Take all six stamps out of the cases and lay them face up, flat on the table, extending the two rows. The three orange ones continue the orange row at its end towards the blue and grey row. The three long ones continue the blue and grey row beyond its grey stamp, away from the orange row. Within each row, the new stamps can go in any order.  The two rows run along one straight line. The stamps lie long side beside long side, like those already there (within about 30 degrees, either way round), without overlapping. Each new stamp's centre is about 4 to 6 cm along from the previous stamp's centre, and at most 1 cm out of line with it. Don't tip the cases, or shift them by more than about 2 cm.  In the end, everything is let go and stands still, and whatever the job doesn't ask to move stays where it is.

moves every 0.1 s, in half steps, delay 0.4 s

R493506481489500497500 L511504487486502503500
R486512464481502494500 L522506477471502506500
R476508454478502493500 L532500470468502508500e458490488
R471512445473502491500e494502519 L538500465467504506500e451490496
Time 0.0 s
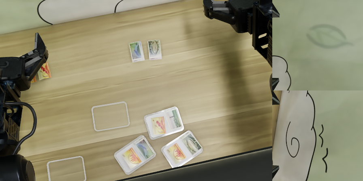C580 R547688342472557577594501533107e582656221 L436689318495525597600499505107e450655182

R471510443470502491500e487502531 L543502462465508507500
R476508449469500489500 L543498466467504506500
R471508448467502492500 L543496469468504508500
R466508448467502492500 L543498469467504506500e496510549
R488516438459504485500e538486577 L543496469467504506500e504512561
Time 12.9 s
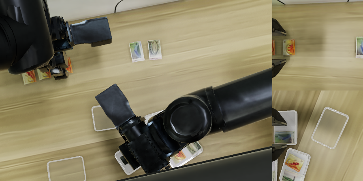C580 R504719258500600500583500555038e581635277 L456717307500600500520500402049e421603265

R508522503
R504516498
R501510497
R499504498499498498486e492494506
R500500500499498498486e494492510
R504500503500498500490
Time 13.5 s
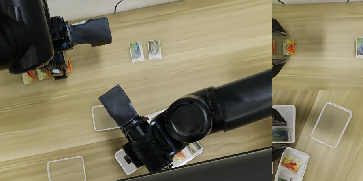C580 R505724258500600500583500556038e581635277 L456717307500600500520500402049e421603265

R504502503500500500495
R504492503
R503482501
R501458511500500500506
R504440525
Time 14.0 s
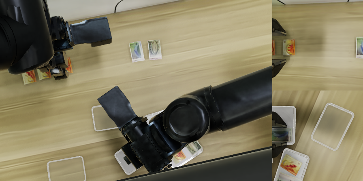C580 R505724258500600499582501557029e579635278 L456717307500600500521500402049e421603265

R500458522
R497486513
hold
hold
R513498516501502502500
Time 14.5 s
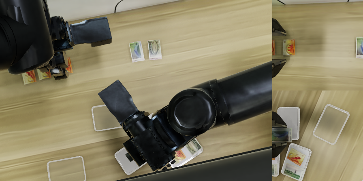C580 R506716260501600499582500557029e582632280 L456717307500600500521500402049e421603265

R528498533
R542498550503506501500 L513498482
R545498556503510501500 L525494465
R546498559503514501500 L539492448499498498500
R543498561503514501500 L543494444499494498500
R541498562503516501500 L549496443497494499500
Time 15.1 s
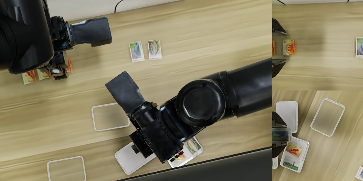C580 R509716263500600499582500557029e585630281 L456717307500600500521500402049e421603265

R540498565503518501500 L552496444497494499500
R537498567504520503500 L556496446499492498500
R533498568505520502500 L557498446499492498500
R527498569504518500500 L560500446499490498500e515550485
R523498571503518501500 L561502448499490498500e519552485
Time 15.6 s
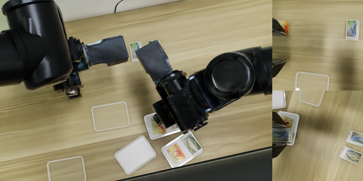C580 R521716279499600501589500546029e596624281 L465716294499600500526500403049e420605263

R516498575504516503500 L564504449498488496500
R512498575503516501500 L563504452499488498500
R500498574503514501500 L561504453497488499500
R489500575504510503500e473506509 L564506453497488499500e535530498
R481508568503506501500e463512510 L561508457499488498500e535520502
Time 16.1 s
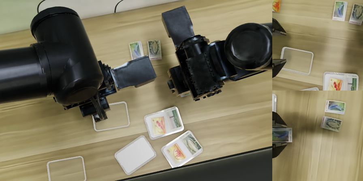C580 R528716295499600504595500531029e601620282 L479715282499600501535501406049e424615261

R476520562501506502500 L557508462500490500500
R476526544 L558508459498490501500
R483528536 L564508458499490498500
R487528518 L563510461499492498500
R493528508 L562510459497492499500
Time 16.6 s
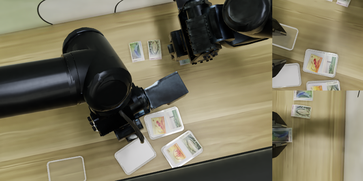C580 R528717313499600506598500521029e595620284 L494715271500600500546501411049e432625259

R496518502500500500514 L559510462
R499508498499500498510 L549510468500498500500
R497502499500500500505 L539508475500498500500
L523506484
R499488498 L518504486
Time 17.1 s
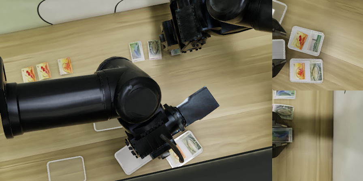C580 R524724320498600507598500520030e587622286 L509717262500600500554500416049e442632257

R499480498 L519504488
R499476503 L521504484
R497478504 L516504487
R497482504 L514504488500498500500
R497482504 L515502490e511514487
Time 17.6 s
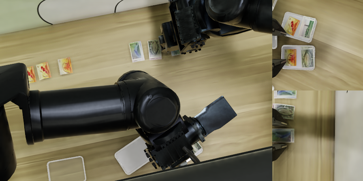C580 R524724319499600506598500520038e586623286 L517719258500600500555500417049e448635256

R498482505 L515502490
R498482505 L515502490
R499488503 L509502495
R499494503 L505502497
hold
